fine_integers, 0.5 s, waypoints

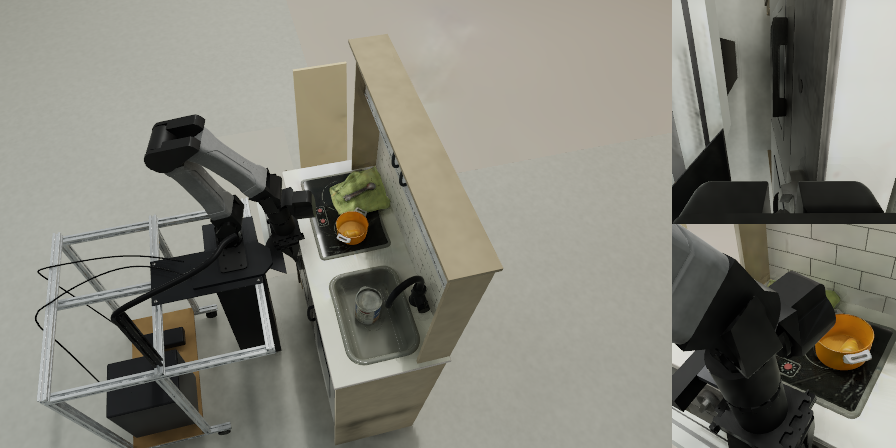R 161 -78 -24, 15 -1 -99, 99 1 15, 0. Camera 103 -773 1135, 14 55 -82, 97 -23 0
16099,-7781,-2355,21214,21510,1429,0

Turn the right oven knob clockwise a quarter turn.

15902,-5088,-2670,21577,21475,1388,0
